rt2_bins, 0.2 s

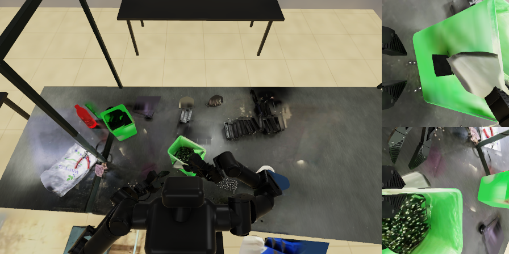R 306 -8 198, 38 59 -71, 81 -58 -5, 7. L 273 92 79, 51 -60 -62, -76 -65 0, 41. Camera -81 -28 1338, 49 -1 -87, -1 -100 1

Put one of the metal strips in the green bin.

0 142 118 137 139 146 129 255 128 128 128 128 128 128 161
